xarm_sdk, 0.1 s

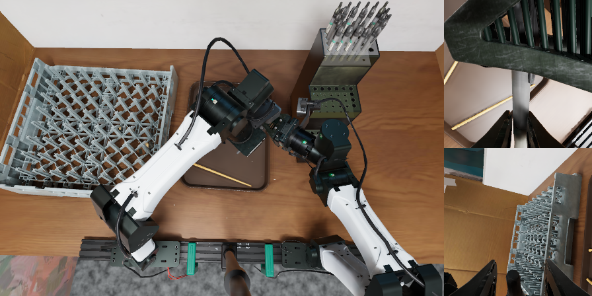R 328 -72 272, 59 79 -15, 13 -27 -95, 33. L 276 -40 262, 14 -30 -94, -75 -66 10, 10. Camera 24 19 906, 34 1 -94, 2 -100 -1
right.set_servo_cartesian([328.0, -72.3, 272.4, -98.7, -15.5, -34.6])
right.set_gripper_position(294)
left.set_servo_cartesian([276.4, -39.6, 262.2, 173.7, -18.4, -46.6])
left.set_gripper_position(92)

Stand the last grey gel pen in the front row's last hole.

right.set_servo_cartesian([328.0, -72.3, 272.2, -98.8, -15.6, -34.5])
right.set_gripper_position(298)
left.set_servo_cartesian([284.0, -31.8, 259.3, 174.9, -18.0, -45.4])
left.set_gripper_position(0)
